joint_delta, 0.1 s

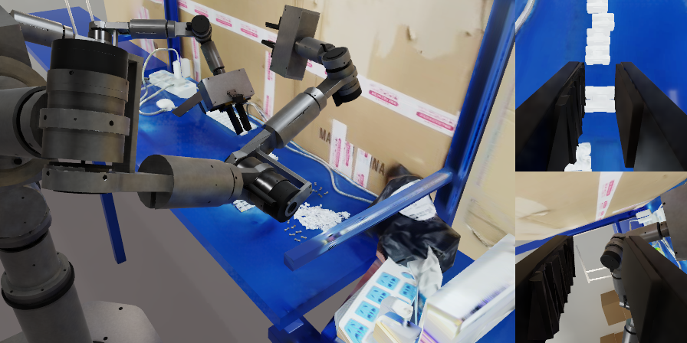R joints 156 -92 -65 -49 68 74 40, 579 20 329, 22 97 -13, -32 -5 -95, 31. L joints 24 80 -55 -39 -85 67 64, 564 124 39, 2 -65 -76, -100 -1 -1, 19. Camera -76 -838 647, 49 68 -55, 81 -58 0

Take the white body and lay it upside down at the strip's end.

R500500500500500500500499 L494522506523504482503495
